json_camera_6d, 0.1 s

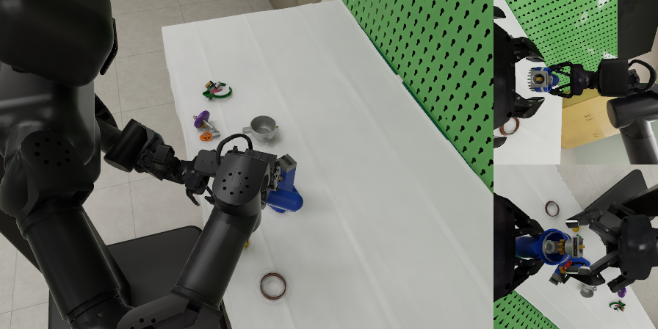R 39 69 945, 15 32 94, 28 -92 27, 44. L -28 49 946, 95 23 -22, -28 92 -27, 75. Camera 1050, 0 -61 -79
{"right": {"position": [0.039, 0.069, 0.945], "rotation": [-0.946, -0.225, 0.232, 0.284, -0.921, 0.267], "gripper": 0.044}, "left": {"position": [-0.028, 0.049, 0.946], "rotation": [-0.143, -0.318, -0.937, -0.284, 0.920, -0.269], "gripper": 0.075}}

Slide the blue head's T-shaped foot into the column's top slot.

{"right": {"position": [0.039, 0.069, 0.945], "rotation": [-0.947, -0.224, 0.232, 0.284, -0.921, 0.267], "gripper": 0.032}, "left": {"position": [-0.018, 0.051, 0.945], "rotation": [-0.135, -0.323, -0.937, -0.282, 0.919, -0.276], "gripper": 0.076}}
